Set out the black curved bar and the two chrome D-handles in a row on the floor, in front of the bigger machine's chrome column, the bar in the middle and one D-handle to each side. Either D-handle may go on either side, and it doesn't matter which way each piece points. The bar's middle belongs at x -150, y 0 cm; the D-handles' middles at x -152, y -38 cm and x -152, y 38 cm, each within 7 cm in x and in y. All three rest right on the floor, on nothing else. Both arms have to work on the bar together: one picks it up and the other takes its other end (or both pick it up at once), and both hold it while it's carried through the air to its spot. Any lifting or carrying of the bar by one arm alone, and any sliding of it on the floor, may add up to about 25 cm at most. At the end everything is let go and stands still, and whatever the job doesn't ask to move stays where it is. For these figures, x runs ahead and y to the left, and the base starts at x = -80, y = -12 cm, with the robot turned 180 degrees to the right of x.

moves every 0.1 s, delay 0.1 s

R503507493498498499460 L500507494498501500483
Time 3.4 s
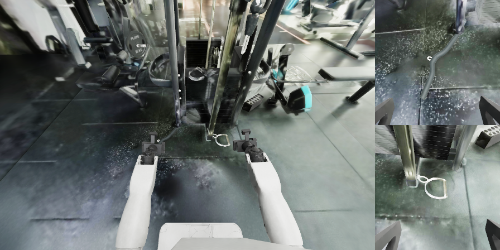C551 R584679366505559580599487503090e580650212 L443682361491562578599513501089e453650210 E500551

R505514485496496498460 L504515487496502500483
R510524474494493497471 L503525477494503501492
R514534464491491495491 L502534469492503502500
R517542456489489494500 L503543461490504502500
R519544453489488494500 L503547458488505502500
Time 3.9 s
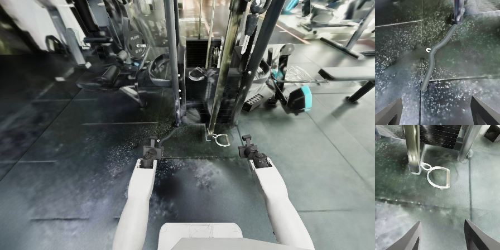C551 R587690354498567574597483518046e591648206 L443691353493568573599514496071e450650205 E500551

R521544452489488493500 L502548457488505502500
R521545451488488493500 L500546458489505502500
R519546451488487493500 L501546458489505502500
R520545451488487493500 L502546457488504503500
R521544452488488493500 L501546457488504503500
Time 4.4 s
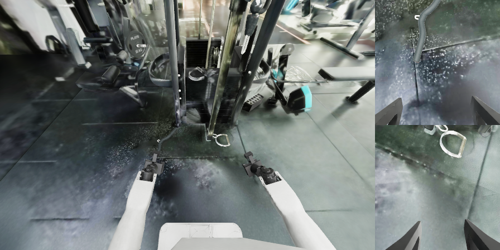C551 R595711332490580559588479543046e610641195 L443713334495581559597516485071e444648196 E500551

R522543452488488493500 L502545458489505502500
R521543452489488494500 L501545457489505502500
R521543452489488494500 L499545457489505502500
R521543451488488493500 L501544458489505502500
R520543452488487493500 L501544458489505502500
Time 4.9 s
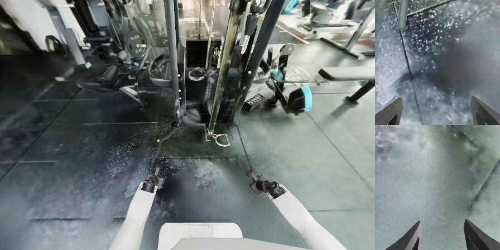C551 R604732309488591540574481564046e623634191 L443734316497590543595516474071e440646191 E500551

R521542454489488494500 L501544458489504502500
R522541454489488494500 L501544458489504502500
R521541455489488494500 L502544458489505502500
R520540455489488494500 L502543458489505502500
R521539459490488493500 L500542460489505502500
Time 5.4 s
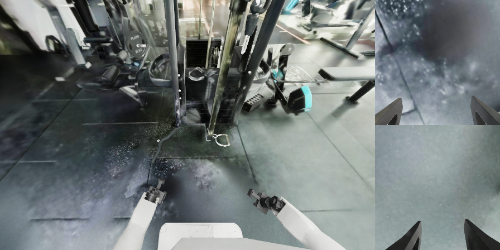C551 R612754284491598519555489583046e630630192 L444756295497597525592513464071e437646190 E500551

R521538461490488494500 L500542461489505502500
R519536464490489495500 L501537467491504502500
R517533467491490495500 L501533470492503502500
R513524477494493496500 L503526476494503501500
R509518484496495497500 L503520482495503501500
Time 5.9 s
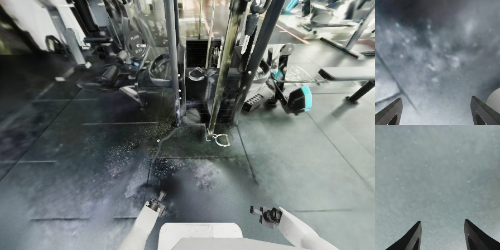C551 R623771265499600502538499593046e630631196 L442774278494599510589510456071e437646193 E500551

R503509492498498498500 L504510491
R497503499 L505503498
R497501501 L506501499
L505501499
L505501499
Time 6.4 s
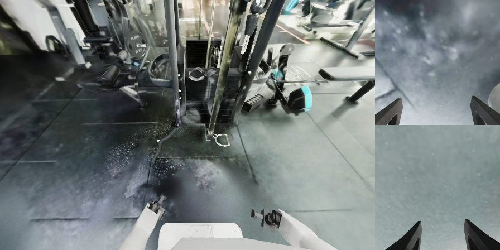C551 R624774263500600500536500593046e629632198 L442776276493600507588509454071e438647194 E500551

L504501499
L502501499
hold
hold
B505500500
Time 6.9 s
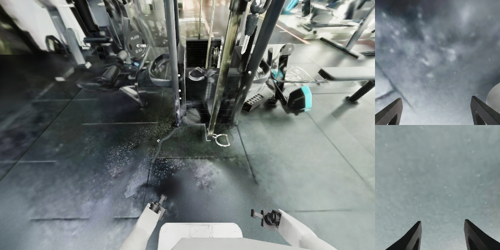C551 R623774263500600500536500593046e629632199 L443776276494600507588509454071e438647195 E500551

B510500501
B515500502
B518500502
B520500503
B520500503
B520501503
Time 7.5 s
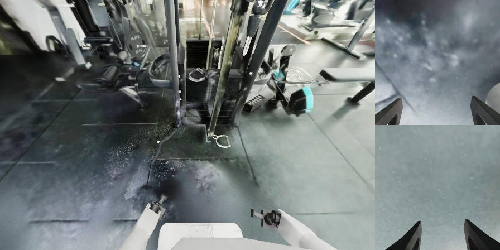C551 R623774263500600500536500593046e629632198 L443776276494600507588509454071e438647194 E500551

B520501503
B520501503
B520501503
B520501503
B520501503
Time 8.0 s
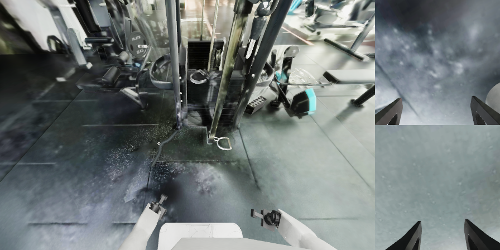C551 R623774263500600500536500593046e629632198 L443776276494600507588509454071e438647194 E500551

B519501502
B519501502
B519502503
B520502503
B520502503
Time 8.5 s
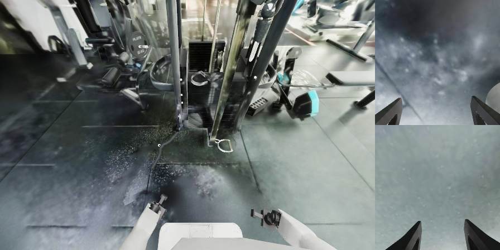C551 R623774263500600500536500593046e629632198 L443776276494600507588509454071e438647194 E500551

B520502503
B520501503
B520501503
B520501503
B520502503
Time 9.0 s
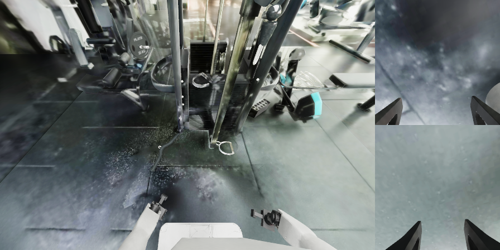C551 R623774263500600500536500593046e629632198 L443776276494600507588509454071e438647194 E500551

B520502503
B520502503
B520502503
B520502503
B520502503
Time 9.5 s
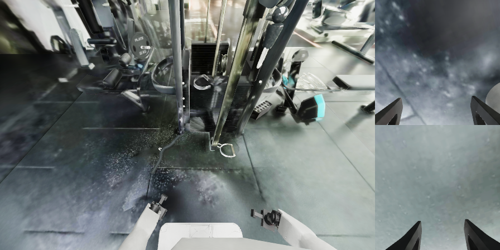C551 R623774263500600500536500593046e629632198 L443776276494600507588509454071e438647194 E500551

B519501503
B519501503
B519501502
B520502503
B520502503
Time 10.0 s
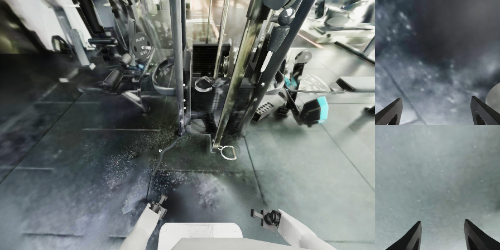C551 R623774263500600500536500593046e629632198 L443776276494600507588509454071e438647194 E500551

B520502503
B520502503
B520502503
B520502503
B520501503
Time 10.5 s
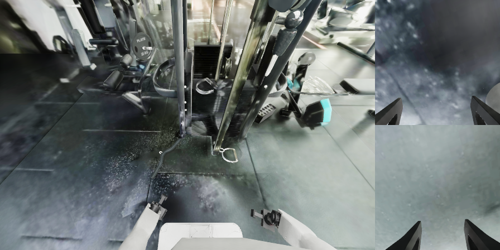C551 R623774263500600500536500593046e629632198 L443776276494600507588509454071e438647194 E500551

B520501503
B520501502
B520502502
B520502503
B520502503
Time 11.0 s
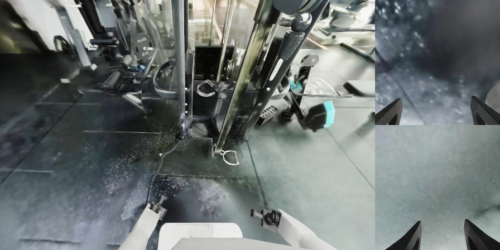C551 R623774263500600500536500593046e629632198 L443776276494600507588509454071e438647194 E500551

B520502503
B520501503
B519501503
B519501503
B519502503
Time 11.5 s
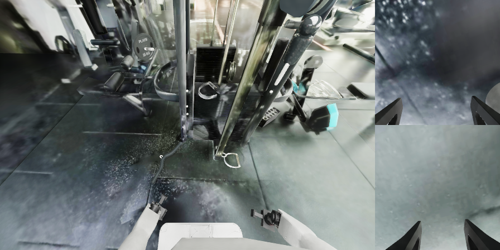C551 R623774263500600500536500593046e629632198 L443776276494600507588509454071e438647194 E500551

B520502503
B520502503
B520502503
B520502502
B520502503
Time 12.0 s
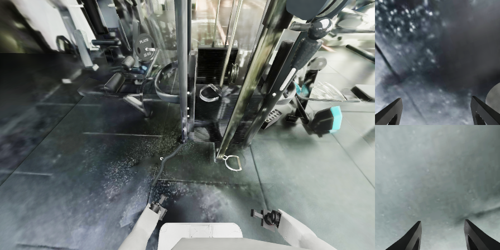C551 R623774263500600500536500593046e629632198 L443776276494600507588509454071e438647194 E500551

B520501503
B520501503
B520501503
B520502503
B520502503
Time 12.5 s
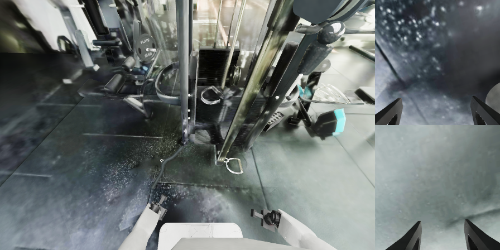C551 R623774263500600500536500593046e629632198 L443776276494600507588509454071e438647194 E500551

B520502503
B520502502
B520501503
B520501503
B520501503
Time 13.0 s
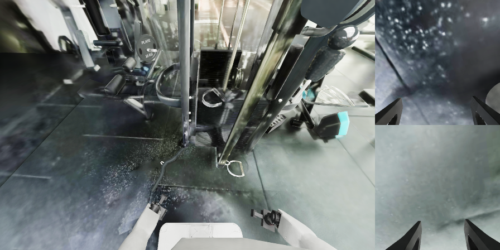C551 R623774263500600500536500593046e629632198 L443776276494600507588509454071e438647194 E500551

B520502503
B520502503
B520502503
B520502503
B519501503
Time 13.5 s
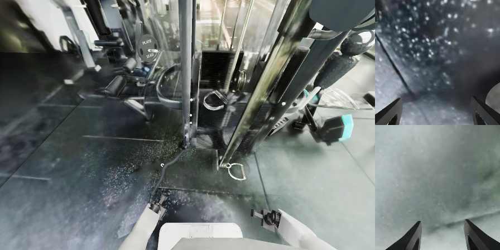C551 R623774263500600500536500593046e629632198 L443776276494600507588509454071e438647194 E500551

B519501503
B519501503
B520502503
B520502502
B520502502
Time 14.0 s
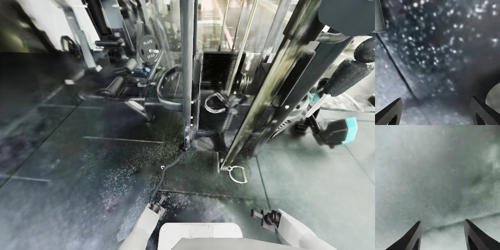C551 R623774263500600500536500593046e629632198 L443776276494600507588509454071e438647194 E500551

B520502503
B520501503
B520501503
B520501503
B520502503
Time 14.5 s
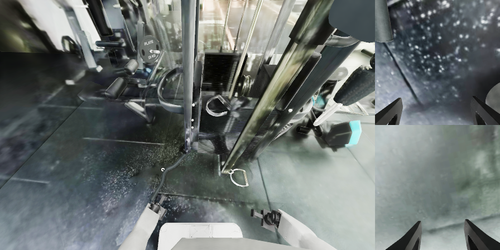C551 R623774263500600500536500593046e629632198 L443776276494600507588509454071e438647194 E500551

B520502503
B520502503
B520502503
B520501503
B520501503
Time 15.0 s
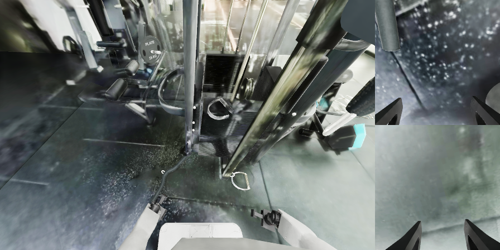C551 R623774263500600500536500593046e629632198 L443776276494600507588509454071e438647194 E500551

B520501503
B520502503
B520502503
B520502503
B520502502
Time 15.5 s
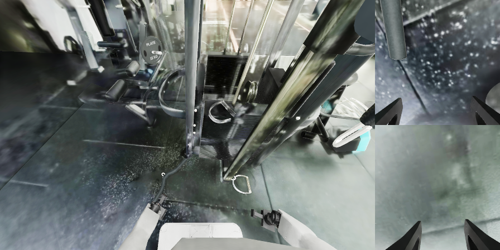C551 R623774263500600500536500593046e629632198 L443776276494600507588509454071e438647194 E500551

B520501502
B520501503
B520501503
B520502503
B520502503
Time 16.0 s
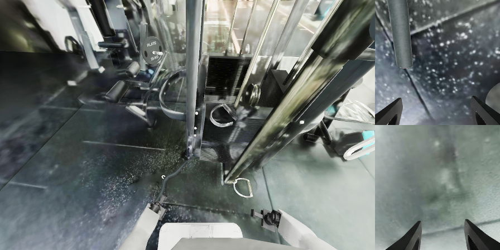C551 R623774263500600500536500593046e629632198 L443776276494600507588509454071e438647194 E500551

B520502503
B520501503
B520501503
B520501503
B520502503
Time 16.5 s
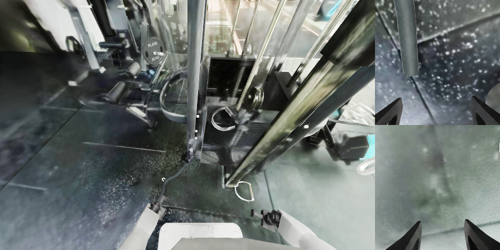C551 R623774263500600500536500593046e629632198 L443776276494600507588509454071e438647194 E500551

B520502503
B520502503
B519501503
B519501503
B519501503
